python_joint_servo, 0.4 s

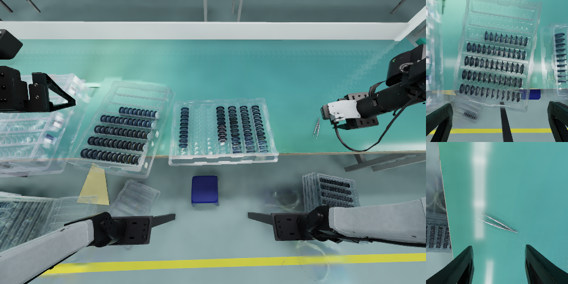R joints -23 95 81 -62 -7 -119, 330 -430 148, 26 3 -96, 96 11 26, 52. L joints 14 77 98 -83 6 11, 275 359 310, 48 1 -88, 2 -100 0, 98. Camera 62 4 550, 42 -2 -91, -2 -100 1
right.servo_j([-0.404, 1.657, 1.407, -1.090, -0.130, -2.081])
right.gripper.move(0.052)
left.servo_j([0.236, 1.341, 1.713, -1.457, 0.107, 0.191])
left.gripper.move(0.098)

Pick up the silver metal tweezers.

right.servo_j([-0.408, 1.660, 1.401, -1.118, -0.137, -2.087])
